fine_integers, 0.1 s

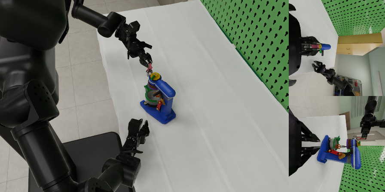R 377 -85 75, 51 80 -32, 84 -54 0, 15. L 451 122 263, 36 -90 -24, -93 -37 1, 14. Camera 242 -662 1050, 14 60 -79, 97 -23 0
37684,-8499,7516,-19156,-10461,-13676,1529,45149,12198,26274,16965,-11343,13170,1371

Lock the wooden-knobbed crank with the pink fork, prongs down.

37664,-8501,7502,-19153,-10452,-13679,1585,45148,12208,25415,16999,-11321,13136,0
